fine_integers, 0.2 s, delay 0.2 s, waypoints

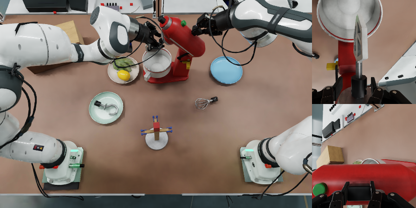R 511 -165 382, 29 65 -71, -3 -73 -68, 41. L 510 0 313, 24 -69 -68, 97 15 20, 55. Camera -106 22 1058, 36 1 -93, 0 -100 -1
51101,-16459,38235,-23719,1780,-3320,4140,50959,-42,31266,16190,17315,-4749,5535

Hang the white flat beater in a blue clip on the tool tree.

50793,-18592,37968,-23527,1668,-3230,153,51461,-613,30924,16116,17294,-4785,0
